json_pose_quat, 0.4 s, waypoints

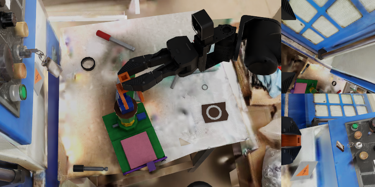R 425 -173 297, 37 92 -7, 91 -38 -18, 24. L 265 234 528, 54 -9 -84, -16 -99 0, 108. Camera 169 35 1039, 26 -26 -93, -71 -71 0
{"right": {"position": [0.425, -0.173, 0.297], "rotation": [0.432, -0.641, -0.351, -0.528], "gripper": 0.024}, "left": {"position": [0.265, 0.234, 0.528], "rotation": [0.024, 0.956, -0.077, 0.282], "gripper": 0.108}}

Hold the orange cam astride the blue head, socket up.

{"right": {"position": [0.421, -0.163, 0.292], "rotation": [0.443, -0.630, -0.328, -0.547], "gripper": 0.000}}
